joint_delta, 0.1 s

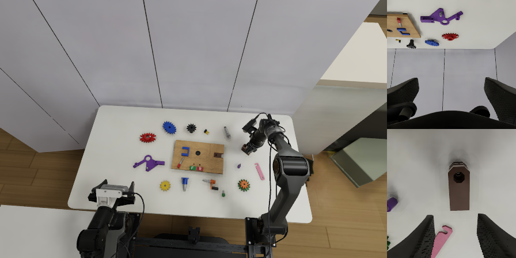R joints 4 111 -77 1 57 -47, 374 -291 87, 0 5 -100, 72 -69 -3, 41. L joints 6 2 -28 -7 60 6, 121 288 258, 87 -4 -49, 4 100 -1, 100. Camera -95 6 1091, 49 0 -87, 3 -100 1

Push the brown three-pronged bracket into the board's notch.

R506509488479508508499
